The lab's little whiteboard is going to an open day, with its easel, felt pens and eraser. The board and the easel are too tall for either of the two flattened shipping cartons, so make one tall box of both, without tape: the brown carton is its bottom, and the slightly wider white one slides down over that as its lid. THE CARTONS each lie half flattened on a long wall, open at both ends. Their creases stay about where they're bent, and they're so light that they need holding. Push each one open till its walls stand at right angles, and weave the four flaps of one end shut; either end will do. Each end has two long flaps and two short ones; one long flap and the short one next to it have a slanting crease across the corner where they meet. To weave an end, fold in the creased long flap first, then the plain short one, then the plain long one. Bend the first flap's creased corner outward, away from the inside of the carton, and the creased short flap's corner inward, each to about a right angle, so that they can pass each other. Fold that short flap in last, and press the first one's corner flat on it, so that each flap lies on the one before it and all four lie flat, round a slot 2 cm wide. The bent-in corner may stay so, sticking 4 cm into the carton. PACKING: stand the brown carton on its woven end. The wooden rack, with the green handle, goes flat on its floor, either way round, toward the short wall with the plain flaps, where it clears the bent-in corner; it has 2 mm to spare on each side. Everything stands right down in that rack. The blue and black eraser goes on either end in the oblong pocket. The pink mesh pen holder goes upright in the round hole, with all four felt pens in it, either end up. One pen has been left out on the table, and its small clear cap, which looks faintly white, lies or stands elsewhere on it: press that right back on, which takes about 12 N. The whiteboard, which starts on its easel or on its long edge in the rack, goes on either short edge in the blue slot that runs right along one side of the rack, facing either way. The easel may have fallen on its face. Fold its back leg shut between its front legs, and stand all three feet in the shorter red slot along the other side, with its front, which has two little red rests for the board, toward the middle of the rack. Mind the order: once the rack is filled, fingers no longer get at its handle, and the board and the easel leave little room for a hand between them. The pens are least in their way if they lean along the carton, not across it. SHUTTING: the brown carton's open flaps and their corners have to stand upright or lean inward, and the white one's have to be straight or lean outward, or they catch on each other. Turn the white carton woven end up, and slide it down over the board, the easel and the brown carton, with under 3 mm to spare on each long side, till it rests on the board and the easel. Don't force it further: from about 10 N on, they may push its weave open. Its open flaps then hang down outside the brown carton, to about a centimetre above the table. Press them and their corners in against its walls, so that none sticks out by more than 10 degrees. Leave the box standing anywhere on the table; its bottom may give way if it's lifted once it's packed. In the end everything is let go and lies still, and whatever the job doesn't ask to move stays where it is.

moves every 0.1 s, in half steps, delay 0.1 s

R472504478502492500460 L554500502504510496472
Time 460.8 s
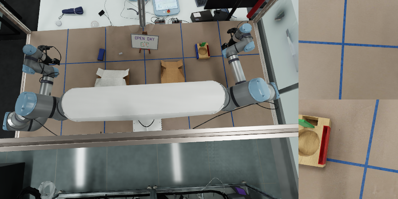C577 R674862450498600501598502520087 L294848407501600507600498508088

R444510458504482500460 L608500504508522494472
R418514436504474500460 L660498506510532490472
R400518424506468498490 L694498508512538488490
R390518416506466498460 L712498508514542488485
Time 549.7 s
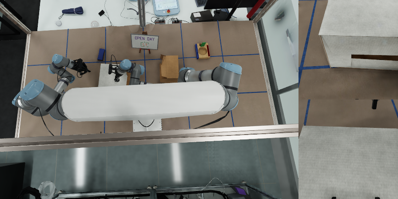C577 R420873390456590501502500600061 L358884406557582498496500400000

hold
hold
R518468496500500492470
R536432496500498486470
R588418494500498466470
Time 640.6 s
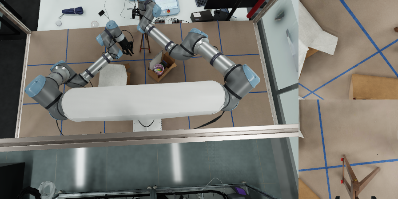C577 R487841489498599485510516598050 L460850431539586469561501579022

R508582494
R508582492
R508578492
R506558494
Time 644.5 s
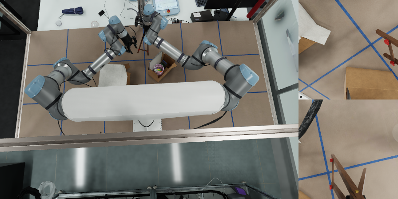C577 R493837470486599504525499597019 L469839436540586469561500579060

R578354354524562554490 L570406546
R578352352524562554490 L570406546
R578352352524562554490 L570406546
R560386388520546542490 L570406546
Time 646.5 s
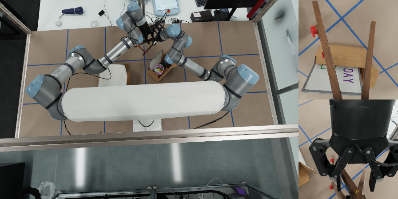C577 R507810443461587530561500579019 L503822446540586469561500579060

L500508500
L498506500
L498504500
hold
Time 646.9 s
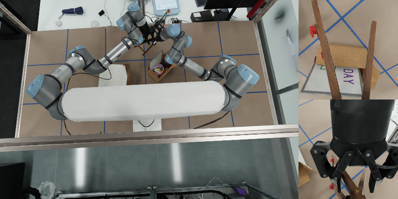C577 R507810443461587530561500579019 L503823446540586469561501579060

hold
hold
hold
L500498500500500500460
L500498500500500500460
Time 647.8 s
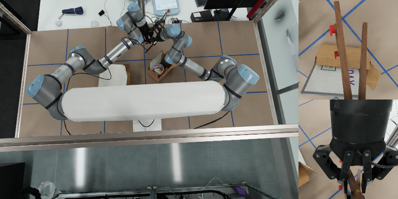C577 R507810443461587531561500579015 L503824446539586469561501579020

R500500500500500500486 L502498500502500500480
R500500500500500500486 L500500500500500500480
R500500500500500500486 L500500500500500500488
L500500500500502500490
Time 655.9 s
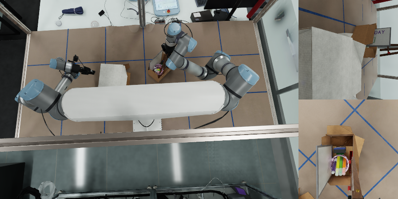C577 R533806406497600497572500431014 L381848389588547493547412496036

R498614500504498496490
R498626500
R498632500
R498634498
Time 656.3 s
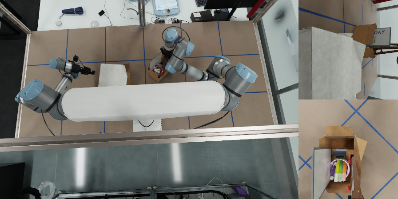C577 R532819406499600499573500431014 L381848389588547493547412496036

R498628498
R500620498
R500590496
R500562496
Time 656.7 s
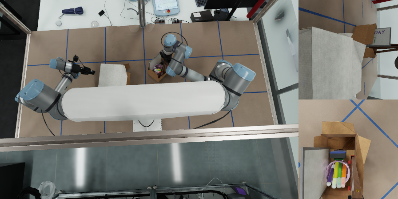C577 R532834407499600499573500432014 L381848389588547493547412496036

R500536496
R500520496
R500512498
R502506498
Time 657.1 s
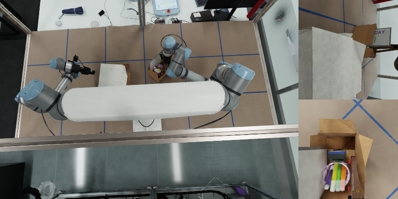C577 R532838406499600499573500432014 L381848389588547493547412497036

hold
hold
hold
hold
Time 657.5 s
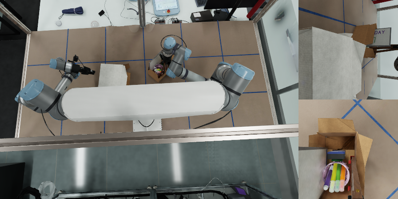C577 R532839406499600499573500432014 L381848389588547493547412497036

hold
R498500500
R498502500
R496504500
R496506500
R496508498
R496508498
R498510500
R498510500
R498510500
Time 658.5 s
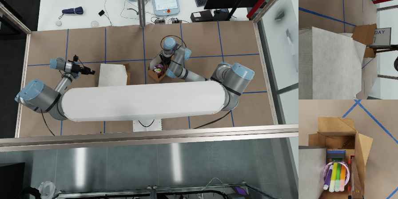C577 R532839406499600499573500432014 L381848389588547493547412497036

R498510500
R498510500
R498510500
R498510500
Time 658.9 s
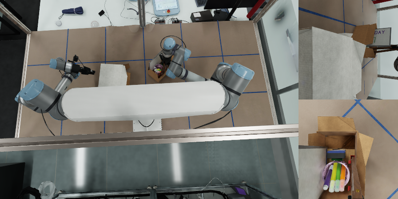C577 R531840406499600499573500432014 L381848389588547493547412497036

R498512500
R498510500
R498508500
R500506500
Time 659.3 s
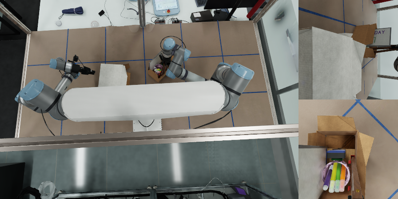C577 R531841406499600499573500432014 L381848389588547493547412497036

hold
hold
hold
hold
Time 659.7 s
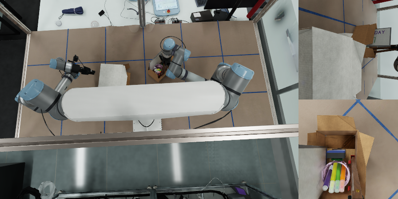C577 R531842406499600499573500432014 L381848389588547493547412497036

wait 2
R502498502
R506498506498500502490
R510498510
R512498512
R510506510
R504514504
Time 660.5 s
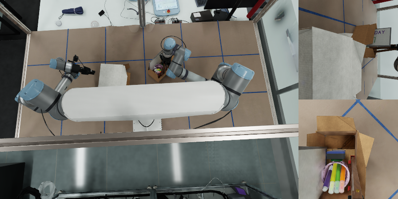C577 R532842407498600498573500432014 L381848389588547493547412497036

R498520498502502498490
R492526492504502496490
R486528484508502492490
R482530480508500492490
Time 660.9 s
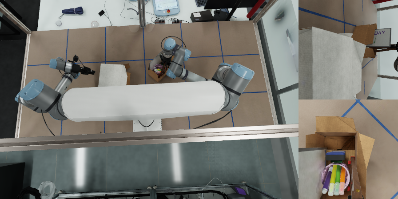C577 R532844406499600499572500431014 L381848389588547493547412497036

R484528482508500492490
R486524486506500496490
R490516492
R492510496
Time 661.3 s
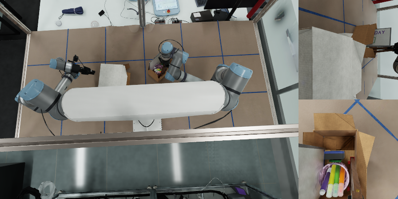C577 R530848404502600502572500431014 L381848389588547493547412497036

R496506498
R498504500
hold
hold
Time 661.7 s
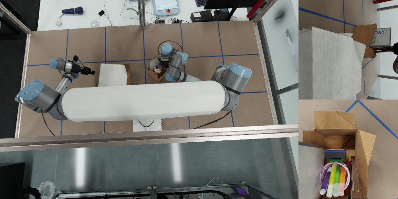C577 R530849404502600503572500431014 L381848389588547493547412497036

hold
hold
R500498500500500498517 L500528496500500500540
R500498500500500498517 L500556492500500500540
R500458496500498500517 L500584490500500500540
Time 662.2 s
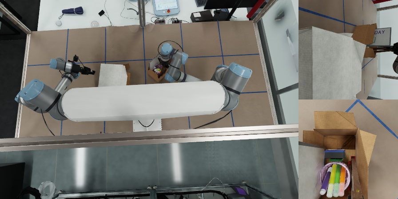C577 R530849404503600503572500431014 L382849389588547493547412496036

R500418494500498502517 L500602488500498500540
R526410462508482520516 L500612488500498502539
R554414432514468540500 L500616486500500502524
R582438412522452558500 L500618486500500500511
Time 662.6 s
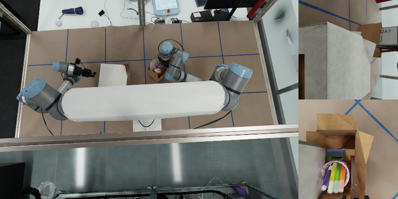C577 R531841402499600504575504434030 L382861387588547494547412497076

R604460400526440572500 L500618486500500500511
R612472430528434580500 L500590490
R618476464530432584500 L500562492
R612512510530434580500 L500536496
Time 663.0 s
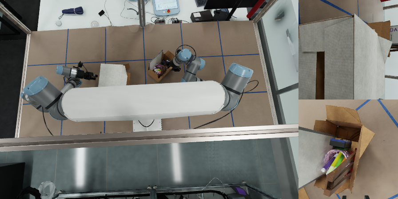C577 R542838393469595510583532454030 L382874386588547493547412497087

R612548548530434578500 L500518498
R604604566528442570500 L500508500
R596654574524448560500
R590694576522454554500
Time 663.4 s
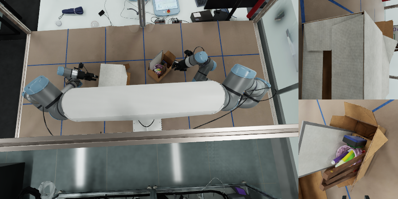C577 R550842397444582510579556475030 L382876385588547494547412497087

R584722572520460546500
R578738568516464542500
R568740564514468538500
R548682544510476528500
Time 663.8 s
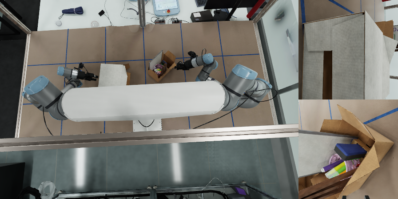C577 R559867407429570505570571491030 L382876385588547494547412497087

R532620526506484518500
R518566512504492510500
R510532504502496504500
R504514500
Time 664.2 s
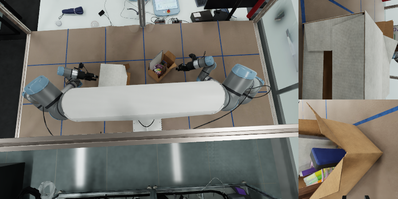C577 R562882410424565503565576498030 L382876385588547494547412497087

R502506500
hold
hold
hold
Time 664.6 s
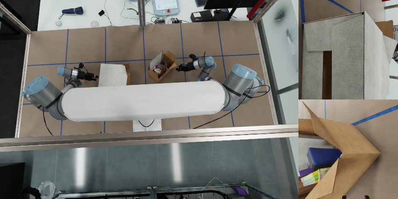C577 R563883410424564502564577498030 L382876385588547494547412497087

hold
hold
R474508508500500500470
R452520518500500500470
R454506526500500500470
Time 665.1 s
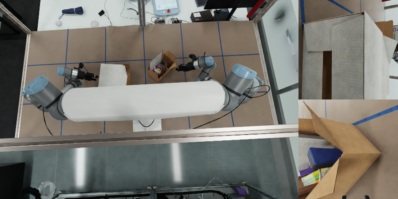C577 R561883410423564502564577498030 L382876385588547494547412497087

R462490532
R482468532500500500479
R496452532500500500494
R504440534
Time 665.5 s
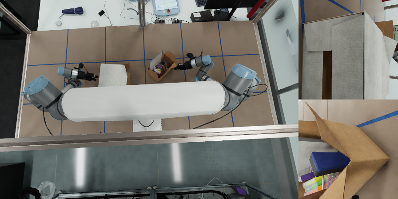C577 R557882414424564502564577498000 L382876385588547494547412497087

R506436534
R500438538
R492440540
R476458516
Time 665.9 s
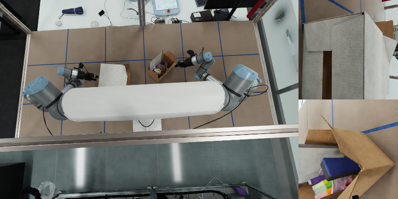C577 R557875418423564502564577498000 L382876385588547494547412497087

R464476488
R454490464
R446502444
R444508438
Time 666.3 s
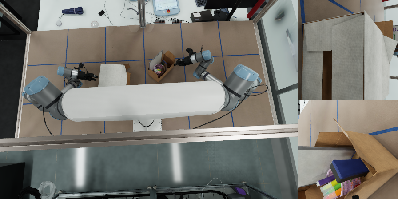C577 R553871416423564502564577498000 L382876385588547494547412497087

R442508438
R442504450
R442498460
R442494472
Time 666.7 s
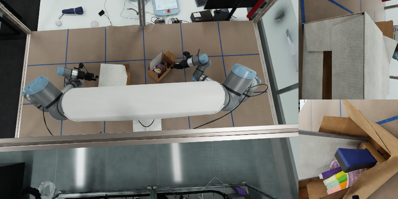C577 R545872409423564502564577498000 L382876385588547494547412497087

R442492478
R454494486
R466494492
R516498504
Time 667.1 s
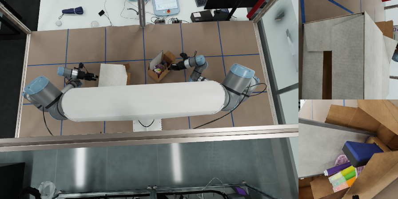C577 R539871407424564502564577498000 L382876385588547494547412497087

R562500514
R596504556
R622510596
R628512630
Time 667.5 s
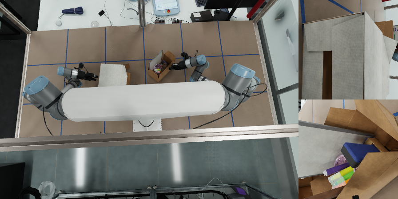C577 R546871410423564502564577498000 L382876385588547494547412497087

R628514654
R602514664
R578516668
R518516654
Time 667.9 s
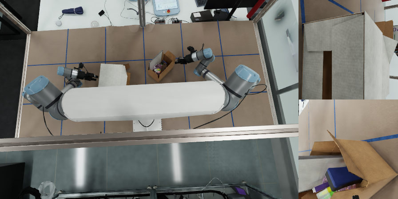C577 R560874428423564502564577498000 L382876385588547494547412497087

R468516638
R432508608
R410502586
R414486542
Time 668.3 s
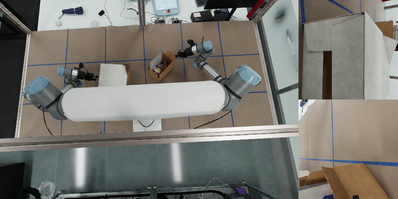C577 R556875443423564502564577498000 L382876385588547494547412497087

R424476508
R434474478
R440472458
R458480462
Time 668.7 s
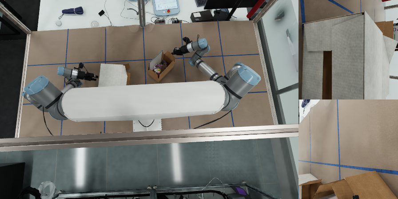C577 R547873445423564502564577498000 L382876385588547494547412497087

R474488472
R518478496
R560466518
R586440496
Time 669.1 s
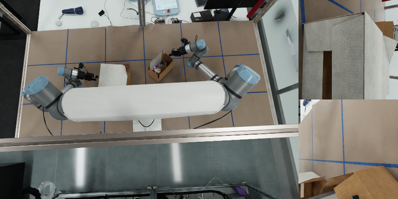C577 R545870442423564502564577498000 L382876385588547494547412497087

R602414470
R600396432
R594384402
R590378382
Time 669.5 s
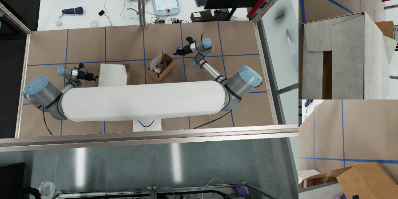C577 R556860437423564502564577499000 L382876385588547494547412497087

R586376372
R584374366
R582374364
R582372362
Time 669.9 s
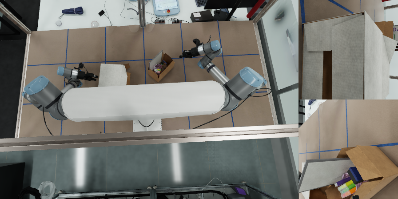C577 R566845422423564502564577499000 L382876385588547494547412497087

R582372362
R582372362
R580372362
R562404394
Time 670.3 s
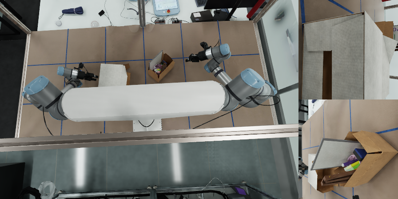C577 R576830406423564502564577499000 L382876385588547494547412497087

R542434428
R524464458
R512482480
R508492492
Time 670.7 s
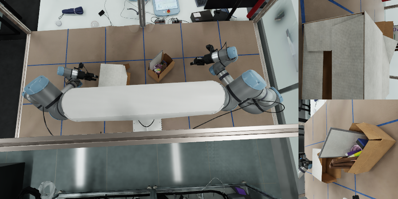C577 R581822397423564502564577499000 L382876385588547494547412497087

R504496496
hold
hold
hold
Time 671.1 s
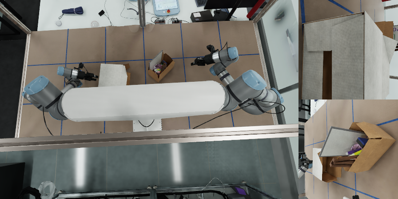C577 R581822396423564502564577498000 L382876385588547494547412497087

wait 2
L514512498
L530524498
L546536498
L556542498
L558538498
L556530498
